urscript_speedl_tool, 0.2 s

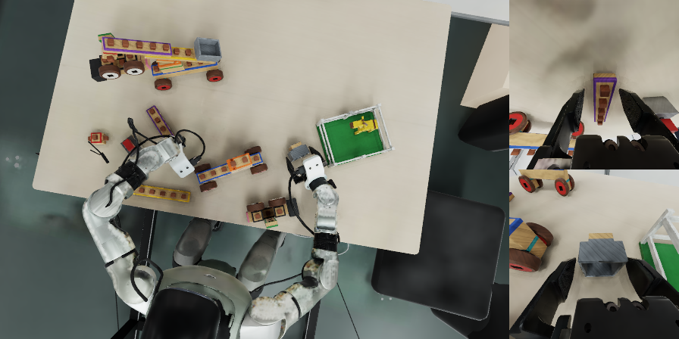R 135 897 107, -37 49 79, 91 2 42, 71. L -240 909 136, -13 97 21, -84 0 -54, 51. Camera 935, 0 100 7, 100 0 0

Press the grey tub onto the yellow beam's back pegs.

speedl(in_tool([0.000, 0.000, 0.029, 0.00, 0.00, 0.00]), a=5) # right
rq_move(31) # right
speedl(in_tool([0.001, -0.002, 0.028, 0.00, 0.00, 0.00]), a=5) # left
rq_move(96) # left
